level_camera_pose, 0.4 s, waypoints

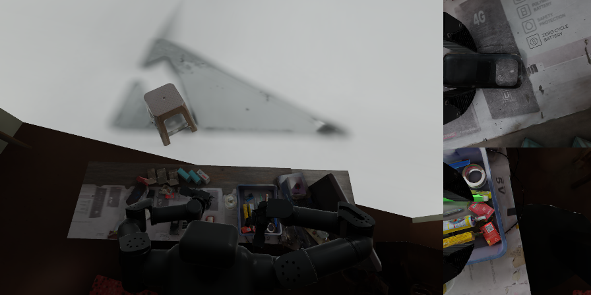R 172 1212 87, -3 99 -14, -98 -1 20, 57. L -103 1361 223, 0 100 0, 37 0 93, 50. Camera 1373, 0 92 40, 100 0 0
R543803272497599486402499520057 L474840306500600500537500593050

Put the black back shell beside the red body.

R543803272497599486402499520058 L474836306500600500537501593043
